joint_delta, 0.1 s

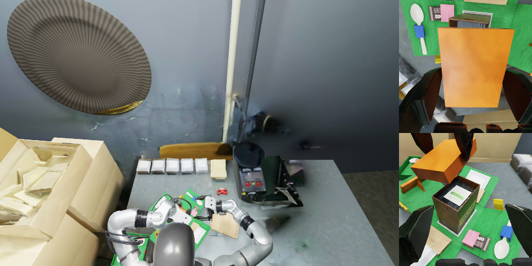R joints -55 -69 57 0 58 -12 49, 275 -54 151, 12 93 -34, 99 -11 4, 81. L joints -111 54 -79 -36 -16 58 -71, 250 43 173, 20 -11 -97, -78 59 -23, 63. Camera -50 -46 1071, 66 -4 -75, -4 -100 1

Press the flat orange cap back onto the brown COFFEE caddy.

R500500500500500500500501 L519446464545529458515460
